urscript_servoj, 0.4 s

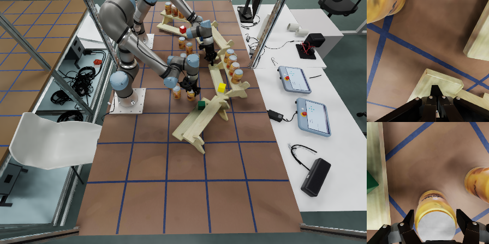R joints 78 -79 123 -136 -90 114, 482 -342 53, 0 0 -100, -81 59 0, 73. L joints -105 -128 -92 -27 72 -141, 669 -29 58, 26 -39 -88, 84 54 1, 0. Camera 428 -1130 1005, -1 49 -87, 100 0 -1
servoj([1.3583, -1.3760, 2.1551, -2.3688, -1.5776, 1.9965]) # right
rq_move(43) # right
servoj([-1.8324, -2.2420, -1.6113, -0.4755, 1.2505, -2.4566]) # left
rq_move(255) # left

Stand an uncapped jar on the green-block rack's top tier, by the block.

servoj([1.3437, -1.4413, 2.1181, -2.2737, -1.5757, 1.9819]) # right
rq_move(183) # right
servoj([-1.8319, -2.2430, -1.6119, -0.4798, 1.2518, -2.4566]) # left
rq_move(254) # left
